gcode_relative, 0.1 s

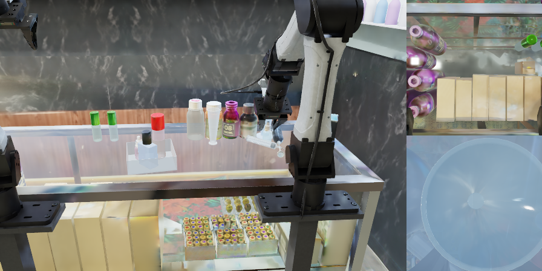R 351 -310 52, 43 1 -90, -1 -100 -1, 37. L 273 356 309, 46 0 -89, 2 -100 1, 98. Camera -561 -50 409, 92 -6 -39, -7 -100 0

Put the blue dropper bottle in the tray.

T1 G91 G1 X0.0 Y0.0 Z0.0 A0.0 B0.0 C0.0 S31.4
